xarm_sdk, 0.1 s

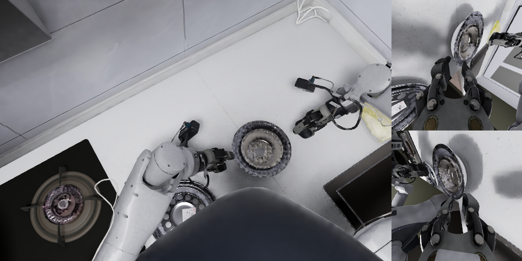R 306 -438 91, 12 72 -68, -11 -67 -73, 21. L 347 -210 86, -13 -74 -67, -10 -66 75, 24. Camera 172 3 938, 32 -20 -93, -52 -85 0
right.set_servo_cartesian([306.1, -437.9, 90.8, -133.2, 0.2, -9.3])
right.set_gripper_position(146)
left.set_servo_cartesian([347.5, -210.5, 86.4, 131.7, 0.4, -9.3])
left.set_gripper_position(166)

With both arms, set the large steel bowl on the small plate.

right.set_servo_cartesian([307.3, -443.1, 88.7, -133.3, 0.3, -9.6])
right.set_gripper_position(153)
left.set_servo_cartesian([347.9, -216.6, 87.3, 131.7, 0.2, -9.4])
left.set_gripper_position(171)
